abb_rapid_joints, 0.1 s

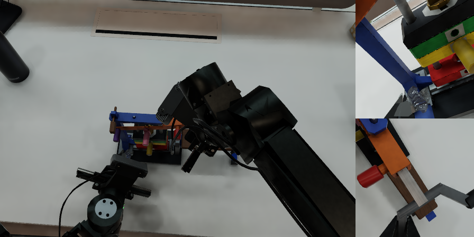R joints 37 116 119 -70 7 -24, 388 -41 197, 35 13 -93, 82 -53 23, 9. L joints -37 109 25 67 -35 18, 378 141 58, 96 -2 -26, -14 -88 -45, 0. Camera 149 0 765, 42 2 -91, 5 -100 0
T_ROB_R: MoveAbsJ [36.9,116.1,119.3,-70.5,6.9,-24.3], vmax, fine, tool0;
T_ROB_R: g_MoveTo 9.0;
T_ROB_L: MoveAbsJ [-37.1,108.9,25.4,66.8,-35.3,18.3], vmax, fine, tool0;
T_ROB_L: g_MoveTo 0.0;

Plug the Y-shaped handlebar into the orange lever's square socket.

T_ROB_R: MoveAbsJ [34.4,110.5,106.2,-59.5,1.9,-25.0], vmax, fine, tool0;
T_ROB_R: g_MoveTo 0.0;
